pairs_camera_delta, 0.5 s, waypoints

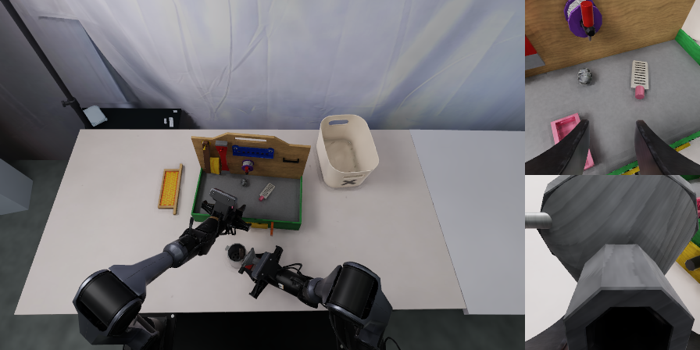R -41 275 904, -77 -16 62, 51 -75 43, 40. L -83 98 923, 38 -32 87, 88 40 -24, 37. Camera 988, 2 -48 -88

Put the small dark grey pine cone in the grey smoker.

R: grip=-40 | L: position x=+0 y=-44 z=+55 rotation rx=+2.9 ry=-4.3 rz=-6.2 grip=+1
